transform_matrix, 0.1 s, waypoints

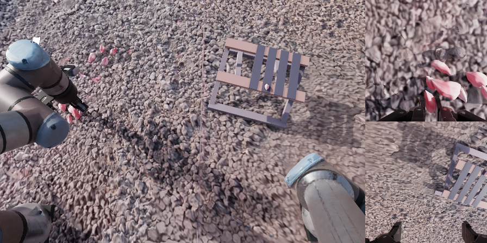R 380 -539 418, 47 2 -88, -2 100 1, 88. L 396 345 36, 0 0 -100, 62 78 0, 16. Camera 66 -5 764, 34 -2 -94, -3 -100 1
right matrix: -0.881 -0.017 0.473 0.380 -0.008 1.000 0.021 -0.539 -0.474 0.015 -0.881 0.418; gripper: 0.088
left matrix: -0.784 0.621 -0.004 0.396 0.621 0.784 -0.001 0.345 0.002 -0.004 -1.000 0.036; gripper: 0.016

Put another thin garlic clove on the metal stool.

left matrix: -0.781 0.625 -0.004 0.396 0.625 0.781 -0.001 0.345 0.003 -0.003 -1.000 0.061; gripper: 0.000
